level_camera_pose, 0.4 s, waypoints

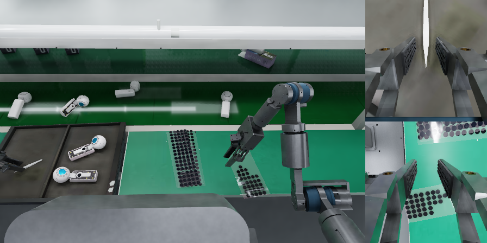R 192 771 484, -26 97 0, -2 -1 100, 31. L -698 908 526, 34 91 25, 59 0 -81, 30. Camera 940, 1 75 66, 100 -2 0
R548693371474597500498499600031 L325727381534591525559500419030

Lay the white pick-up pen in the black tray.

R548693371474597500498499600032 L323710377534591525559499420032
